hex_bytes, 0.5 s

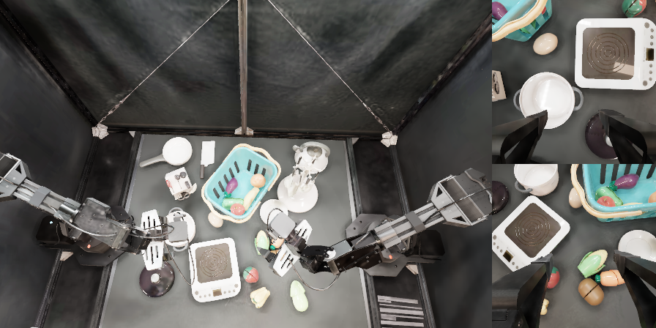R 60 805 169, -60 70 37, 59 8 81, 71. L -218 852 171, 28 95 14, 20 8 -98, 71. Camera 1013, 0 90 44, 100 0 0

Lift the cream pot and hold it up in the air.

7C572190B4E9A1392E0007668AC8F2B7E534850018
